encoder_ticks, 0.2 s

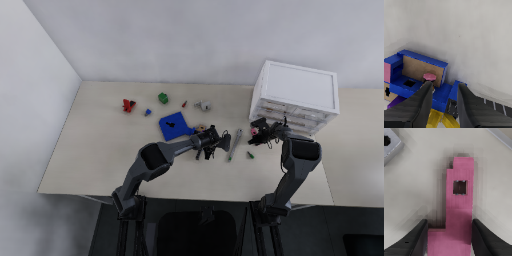R joints -15 111 -52 22 26 -52, 352 -313 14, 23 11 -97, 41 -91 -1, 41. L joints -59 122 -89 15 52 36, 293 -50 70, 26 -1 -96, -95 16 -26, 23. Camera -93 13 992, 46 2 -89, 3 -100 -1
1876,3308,1452,2303,2341,1460,41,1375,3439,1040,2215,2645,2460,23

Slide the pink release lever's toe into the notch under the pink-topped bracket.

1876,3308,1452,2303,2341,1460,30,1393,3371,1114,2130,2548,2420,23
